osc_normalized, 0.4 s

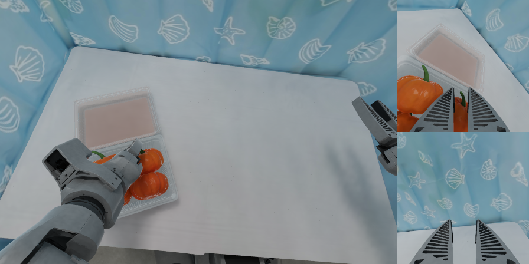R 424 -303 203, 98 -1 -18, -6 -97 -25, 54. L 433 251 76, 67 -11 -74, 41 -77 49, 31. Camera 236 147 560, 41 -13 -90, -14 -99 7

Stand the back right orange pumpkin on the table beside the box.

[0.000, 0.000, 0.000, 0.000, 0.000, 0.000, 0.10, 0.012, -0.012, -0.031, -0.005, -0.003, -0.009, 0.95]
